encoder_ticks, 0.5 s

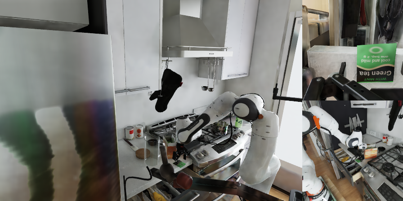R joints -15 1 14 -139 1 141 3, 487 -7 17, -1 0 -100, 9 100 0, 88. Camera -157 953 782, 68 -69 -25, -71 -70 0
1879,2054,2208,470,2059,3647,2085,88

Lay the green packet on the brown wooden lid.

1867,2052,2223,474,2056,3648,2085,88
